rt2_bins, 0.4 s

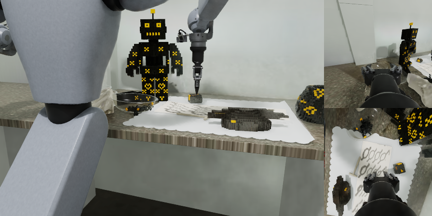R 483 -292 80, 0 0 -100, 99 15 0, 34. L 416 330 221, 92 -26 -29, -27 -96 -1, 90. Camera -607 -448 270, 93 27 -24, 28 -96 0

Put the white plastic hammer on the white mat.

0 86 121 124 128 128 90 175 128 128 128 128 128 128 0
